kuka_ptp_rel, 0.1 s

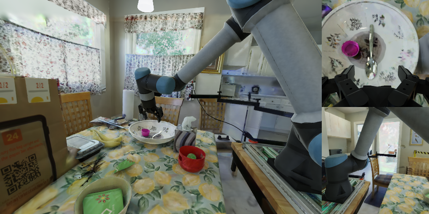R joints -207 -58 100 -138 -115 77, 580 -264 160, -12 -42 -90, -96 27 0, 81. Camera 426 452 395, 15 -97 -21, -98 -16 7

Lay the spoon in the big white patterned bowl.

PTP_REL {A1 0.16, A2 -0.19, A3 0.07, A4 0.08, A5 0.01, A6 0.19}
GRIP(85.0)
